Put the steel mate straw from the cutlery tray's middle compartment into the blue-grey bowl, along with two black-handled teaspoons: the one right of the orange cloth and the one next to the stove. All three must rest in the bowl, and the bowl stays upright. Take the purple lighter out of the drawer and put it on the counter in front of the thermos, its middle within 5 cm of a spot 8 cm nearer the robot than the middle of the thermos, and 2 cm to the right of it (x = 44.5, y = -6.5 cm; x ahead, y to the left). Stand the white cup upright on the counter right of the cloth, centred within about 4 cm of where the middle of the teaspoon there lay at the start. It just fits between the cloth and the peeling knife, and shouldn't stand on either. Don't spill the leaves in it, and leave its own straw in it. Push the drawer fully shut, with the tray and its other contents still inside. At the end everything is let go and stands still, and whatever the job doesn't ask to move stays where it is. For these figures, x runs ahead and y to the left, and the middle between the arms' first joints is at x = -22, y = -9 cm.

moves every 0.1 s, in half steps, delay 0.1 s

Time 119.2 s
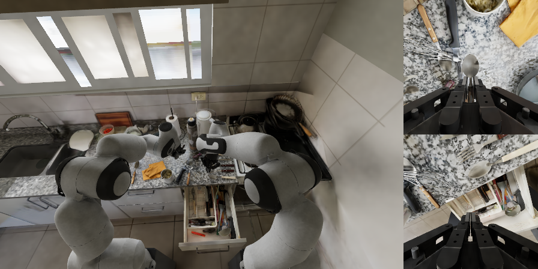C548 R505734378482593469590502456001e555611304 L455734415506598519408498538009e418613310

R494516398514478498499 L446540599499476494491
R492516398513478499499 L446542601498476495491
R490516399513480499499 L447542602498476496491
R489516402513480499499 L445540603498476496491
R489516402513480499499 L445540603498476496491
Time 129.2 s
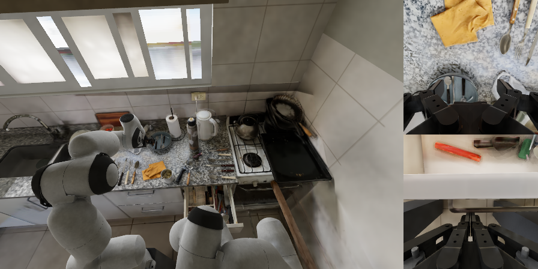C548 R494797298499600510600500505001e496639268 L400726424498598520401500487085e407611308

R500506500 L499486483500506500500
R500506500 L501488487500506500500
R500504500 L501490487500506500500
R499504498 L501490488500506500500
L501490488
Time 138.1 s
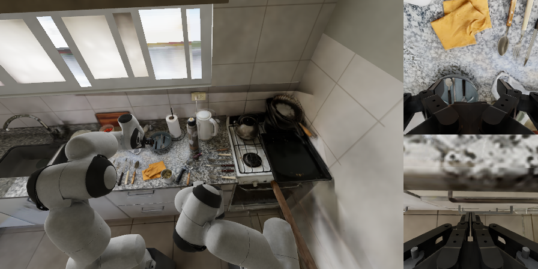C548 R490796366499592540600498507009e494652291 L400724422498598520401500489085e407610305

R506452377500506504540
R507440387500506504540e519430406
R510432395500506504540e531420414
R512428398499504503533
R514426399499502503521
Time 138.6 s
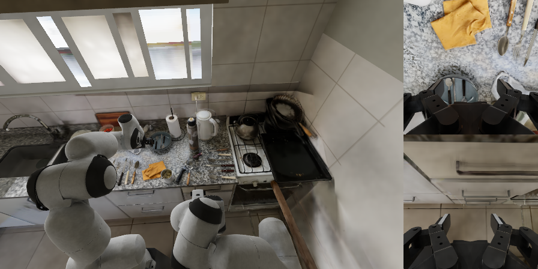C548 R490786348498591540600499506076e496641274 L400724422498598520401500489085e407610305

R515430406499502503509
R514434408
R513444417
R513452426
R512462438
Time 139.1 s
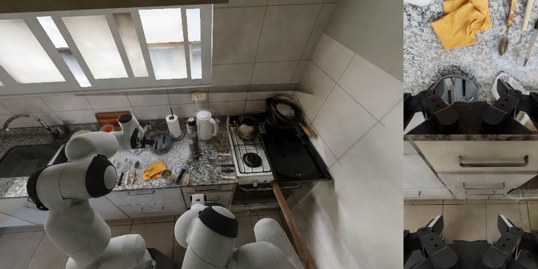C548 R490775338498592540600500505085e503629265 L400724422498598520401500489085e407610305

R511470447
R511482460
R508490470
R506496475
R504498480
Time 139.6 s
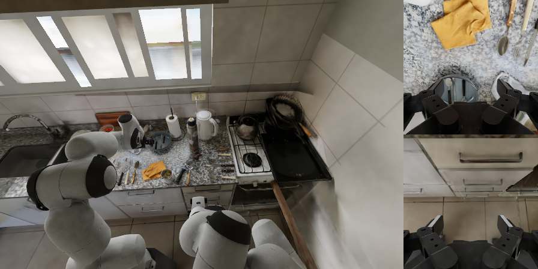C548 R491771333498592540600500505085e509623260 L400724422498598520401500489085e407610305

R504498480
R503498481
R500498485
R499498492
R497496499
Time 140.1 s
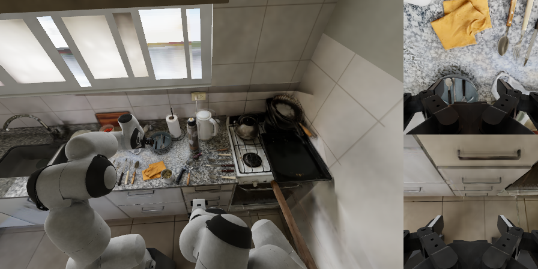C548 R492771330499592540600499505085e509623258 L400724422498598520401500489085e407610305

R497496503
R498498505
hold
hold
hold
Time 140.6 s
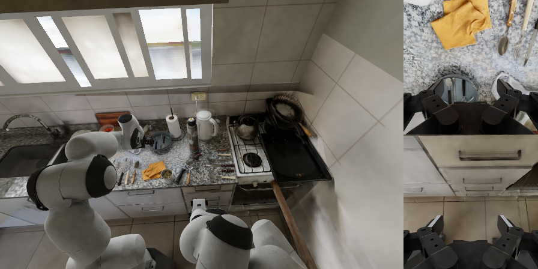C548 R492770330498591540600500505085e510623257 L400724422498598520401500489085e407610305

hold
hold
hold
hold
hold
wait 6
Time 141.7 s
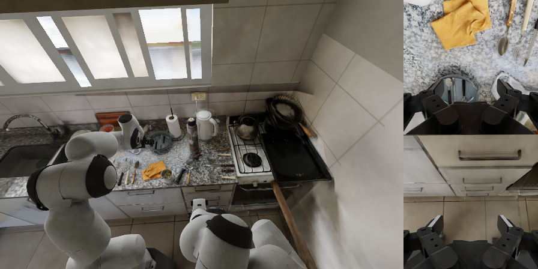C548 R492770330498592540600500505085e509623258 L400724422498598520401500489085e407610305

done
